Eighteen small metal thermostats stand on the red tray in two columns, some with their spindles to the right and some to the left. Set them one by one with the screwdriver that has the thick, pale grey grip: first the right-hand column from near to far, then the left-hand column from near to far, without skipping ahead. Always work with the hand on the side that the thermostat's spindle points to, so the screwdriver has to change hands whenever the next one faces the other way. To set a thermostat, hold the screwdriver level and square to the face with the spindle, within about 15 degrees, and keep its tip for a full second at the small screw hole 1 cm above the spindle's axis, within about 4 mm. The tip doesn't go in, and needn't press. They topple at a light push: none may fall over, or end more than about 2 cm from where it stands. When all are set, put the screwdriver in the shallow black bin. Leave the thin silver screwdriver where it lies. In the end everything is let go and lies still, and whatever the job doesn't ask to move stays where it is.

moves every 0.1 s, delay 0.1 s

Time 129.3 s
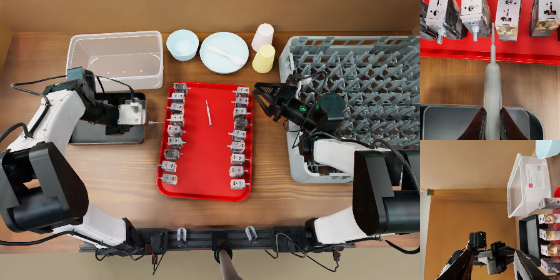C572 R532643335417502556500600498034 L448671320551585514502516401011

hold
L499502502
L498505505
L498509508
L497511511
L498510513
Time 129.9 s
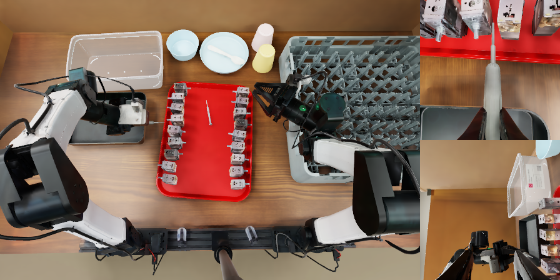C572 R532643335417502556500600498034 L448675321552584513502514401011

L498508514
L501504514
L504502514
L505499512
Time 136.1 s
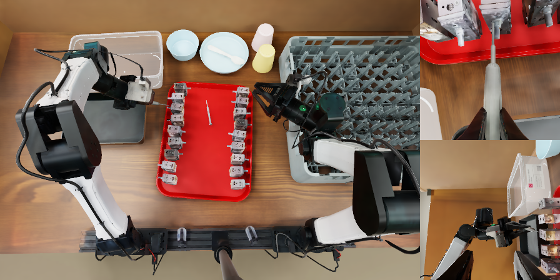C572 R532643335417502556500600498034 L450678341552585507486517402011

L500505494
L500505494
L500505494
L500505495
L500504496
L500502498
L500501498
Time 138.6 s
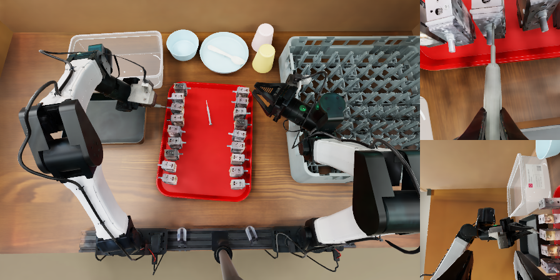C572 R532643335417502556500600498034 L451679340553585505484515402011

L499498503
L500498502
L500498501
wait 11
L497499501
L495498500
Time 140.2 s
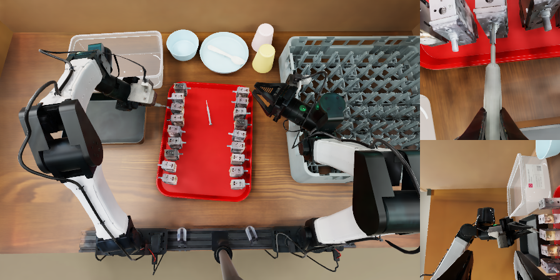C572 R532643335417502556500600498034 L451679341552585505485516402011

L491497501
L487497501500498500490
L486497503499497500490
L485499504498494499490
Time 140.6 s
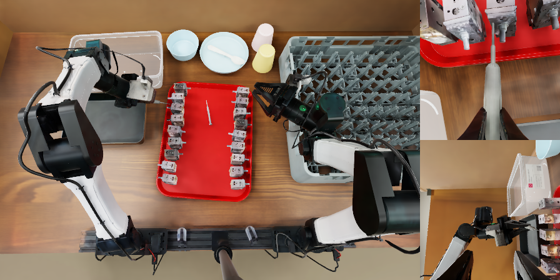C572 R532643335417502556500600498034 L450677343552585508485518403011

L487501506498492499490
L490504506497491499490
L494505506497491499490
L496506507497491499490
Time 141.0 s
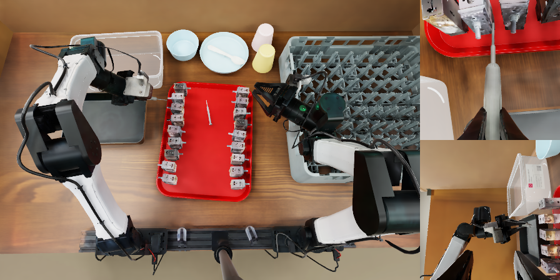C572 R532643335417502556500600498034 L448676345552585510491517402011

L500508505498493499490
L504509503497494499490
L506511499497496499490
L509512495496498499490
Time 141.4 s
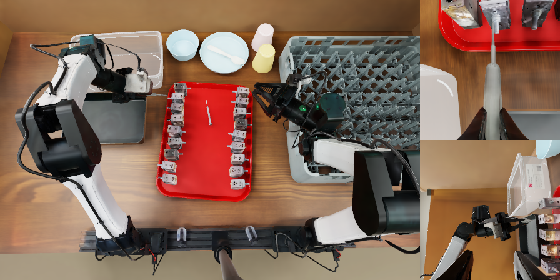C572 R532643335417502556500600498034 L448676348551585516498519402011

L508512492495499499490
L506512490495499499490
L503511491496499499490
L502511491496500499490
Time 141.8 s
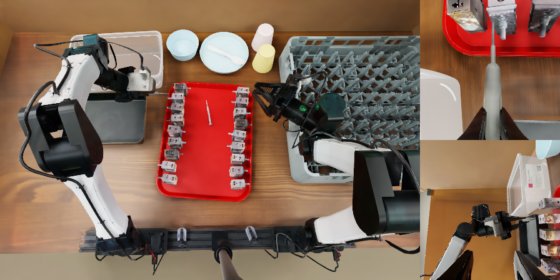C572 R532643335417502556500600498034 L449677349551585516499519402011

L502510491496500499490
L502509491496500499490
L501508493497500499490
L501505496
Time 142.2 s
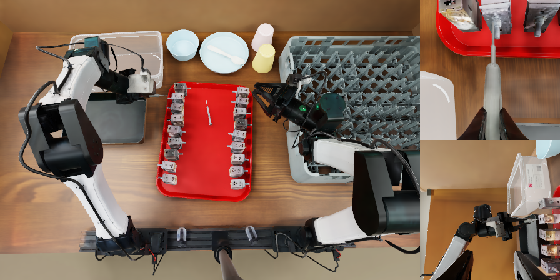C572 R532643335417502556500600498034 L449678347551585514499516401011

L501503498
L500502499
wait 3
L502501500
L504501502
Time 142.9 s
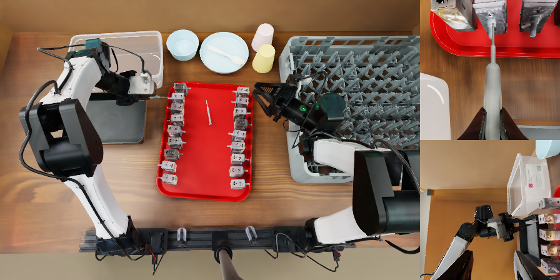C572 R532643335417502556500600498034 L450679346551585513499515401011

L504501503
L505500503
L504499503
L503497503
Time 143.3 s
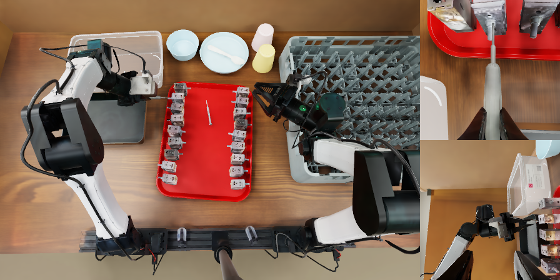C572 R532643335417502556500600498034 L450680346551585512499515401011

L502497503
L502497503
L502497503
L501497503
L500498502
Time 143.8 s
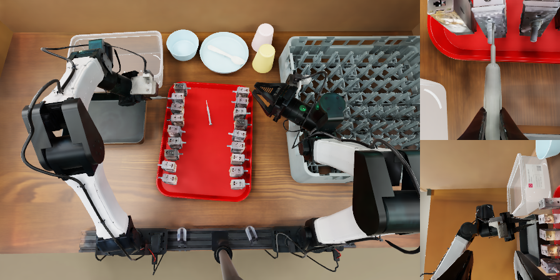C572 R532643335417502556500600498034 L451680346552585512499514401011

L499498502
L499498502
L500498502
L500498502
L500498502
L499498502
L500498501
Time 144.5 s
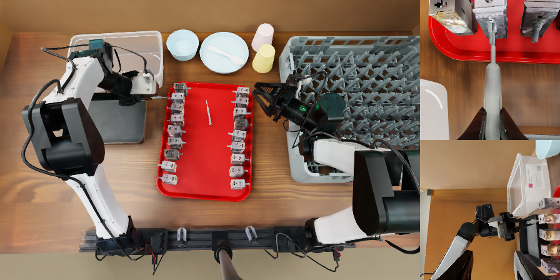C572 R532643335417502556500600498034 L451679347552585513499515401011

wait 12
L498497500
L496494500
L487480500
L479467501501499500490
L487459497501488498490
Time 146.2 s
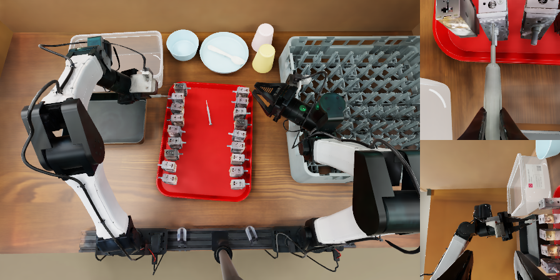C572 R532643335417502556500600498034 L450675347552585511499514401011

L495456492501476496490
L513456482497466491490
L524457478495459487490
L532467475490457480490
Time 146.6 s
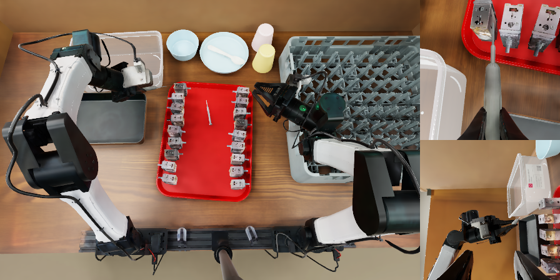C572 R532643335417502556500600498034 L451662345550581530526519405011

L537476472487456474490
L535484472484457468490
L533486472482457464490
L533488472480460460490
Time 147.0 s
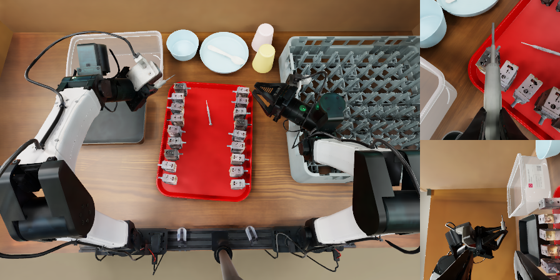C572 R532643335417502556500600498034 L463654339555568549565503424011

L534491472479463456490
R498500498 L534494472477468453490
R497501497 L534497471474471450490
R489502491500497500500 L534500471471476448490
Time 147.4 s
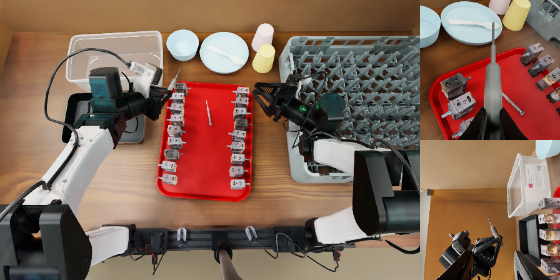C572 R532643335417502556500600498034 L476649333563546562577464448011

R482503484500495500500 L534502471469480447490
R470504474500489500500 L534503471467486447490
R462506465500485500500 L534505471465490447490
R460505463500483500500 L534506472464494450490
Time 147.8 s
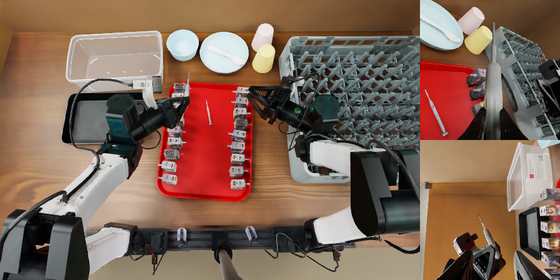C572 R525644331413501549501600498034 L490645325574518565550421465011

R460505461500482500500 L534512474462498453490
R468504467500486500500 L528518480464499462490
R474505471500489500500 L521518485467498471490
R484505479499493500500 L510515494475496482490
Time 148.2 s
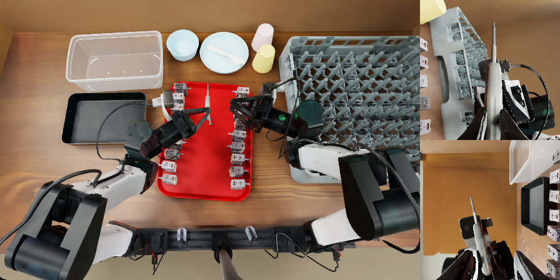C572 R514645322406501535501600499034 L504644316583500556509401487011

R490504485499496500500 L502511499483494489490
R495504489 L495510503490493495490
R496504491 L494511504493494498490
R497503491 L493511504495494500490
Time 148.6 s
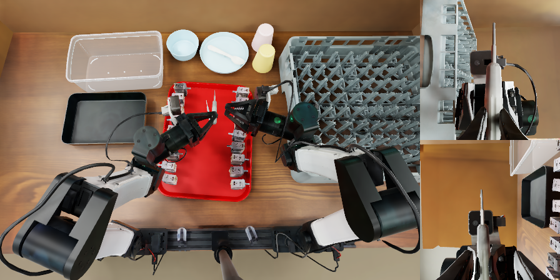C572 R512645320406501533501600499034 L506644315583499556499400499011

R497503492 L493510503497494501490
R498502494 L493509503498495501490
R499500497 L493509503498495501490
R500499498 L495508503498496501490
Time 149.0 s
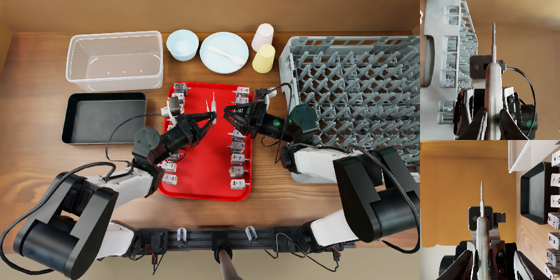C572 R511646318405501532501600498034 L505645315582500558499400501011

R500498499 L496505503499497501490
R500498499 L497503502
R500498499 L498502501
R500498499
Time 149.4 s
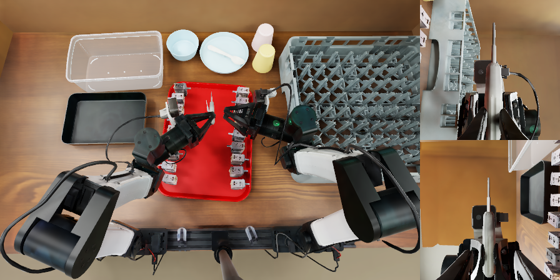C572 R511646318405501532501600498034 L504647316580501560500400502011

hold
hold
hold
hold
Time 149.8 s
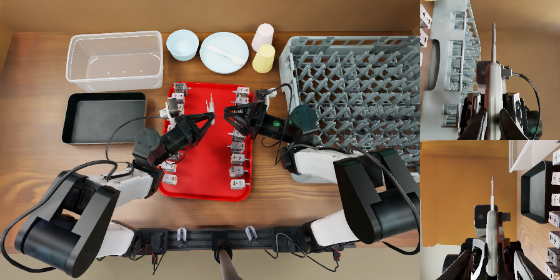C572 R511646318405501532501600498034 L504647316580501560500400502011

hold
R495500503
R491500505
R483499510501499500500
R478499517502500500500
R478500522
